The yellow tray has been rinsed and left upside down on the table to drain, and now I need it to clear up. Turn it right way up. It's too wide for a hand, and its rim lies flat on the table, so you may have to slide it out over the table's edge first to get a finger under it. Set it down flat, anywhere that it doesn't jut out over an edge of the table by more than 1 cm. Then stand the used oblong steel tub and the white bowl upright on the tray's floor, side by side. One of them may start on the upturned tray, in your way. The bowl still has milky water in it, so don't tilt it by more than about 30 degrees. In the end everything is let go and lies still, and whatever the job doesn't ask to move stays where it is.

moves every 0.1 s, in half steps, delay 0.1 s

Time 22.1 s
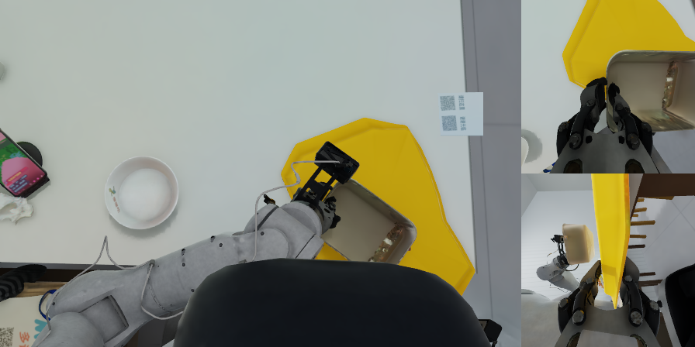C579 R575758236464511593503599490027e564685151 L530737284538585537579491440002e435698233

R500500500500500500474e483506506 L446496550e452482519
R500500500500500500474 L444496550
L444496548
L444496548
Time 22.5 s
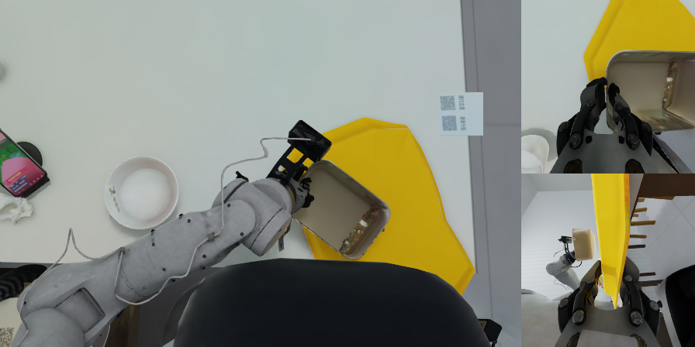C579 R575757236464510593503599490027e562686151 L519737293538585537579492439002e426695235

L444496548502500498499
L444496548
L442500550500500500499e462480512
L442500550e464478514
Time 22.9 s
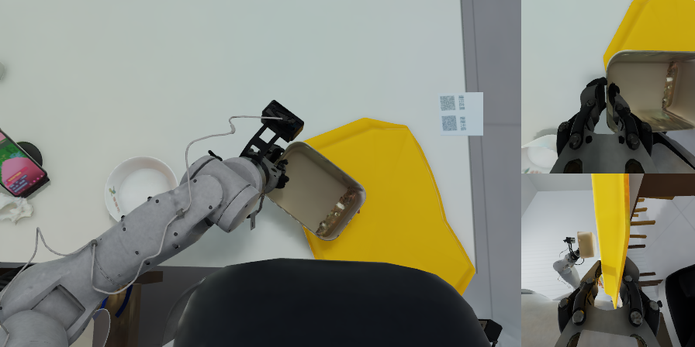C579 R575757236464510593503599490027e562686151 L508736302539584537578491438002e419692236

L438498549
L440498548502500502499
L440500548
L441500546500500500499
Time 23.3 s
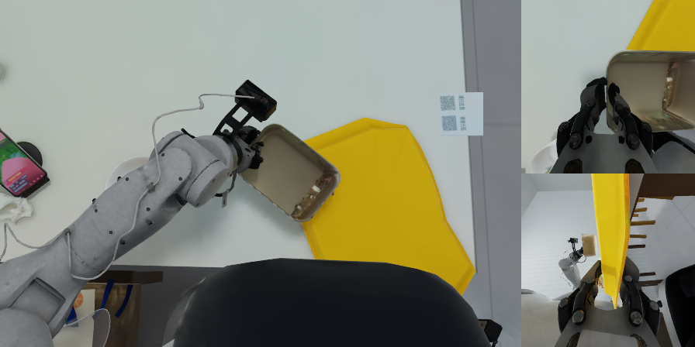C579 R575757236464510593503599490027e562686151 L497736310539585536577492437002e412688237

Re490504503 L439500544
Re490504503 L439498545
L437498545502500500499
R498476504 L437498543
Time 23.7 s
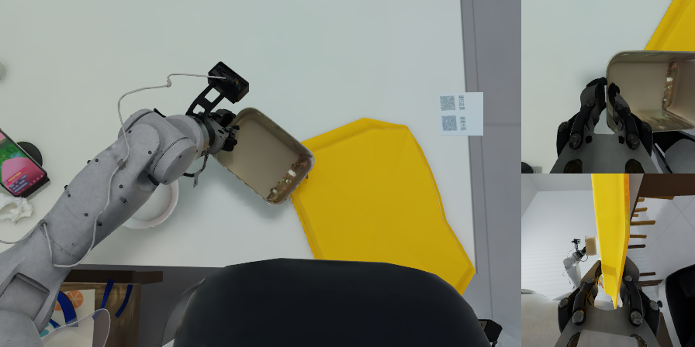C579 R575757236464510593503599490027e560686151 L485737319539585536577491436002e407685238

R497450510 L435500543
R497436512 L437500541
R498432514 L437500541500500500499
R496430520506502499490 L435498539
